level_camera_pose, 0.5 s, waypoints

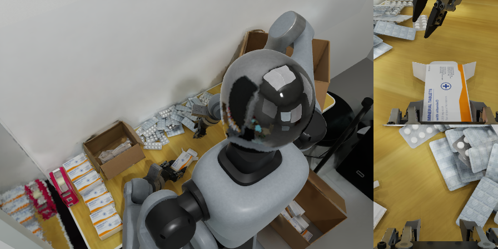R 34 1164 795, -31 92 24, 10 -22 97, 46. L -26 1189 645, 50 53 69, 81 0 -58, 52. Camera 1216, 0 81 59, 100 0 0
R509791449469592524510478597046 L494797411550553569581500442052

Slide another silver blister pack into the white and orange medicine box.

R510792455473589538546477586046 L494797411550553569581500442048
